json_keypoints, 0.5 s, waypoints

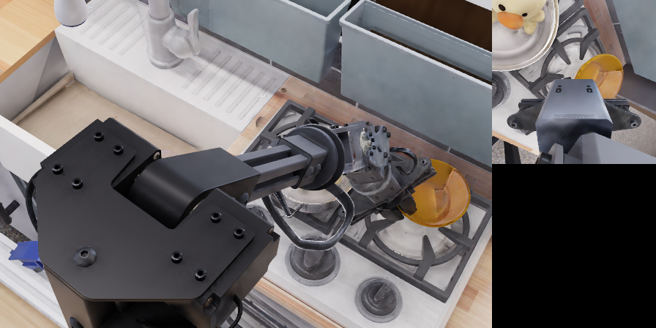R 324 -55 63, 43 -28 -86, 72 -48 51, 6. Camera -24 -111 602, 46 33 -83, 58 -81 0
{"arm": {"points": [272.5, -21.1, 166.2, 314.4, -48.7, 56.5, 332.7, -60.8, 69.5]}}

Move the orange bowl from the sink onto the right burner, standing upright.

{"arm": {"points": [269.0, -21.9, 149.5, 311.1, -50.2, 40.2, 325.4, -60.0, 50.1]}}
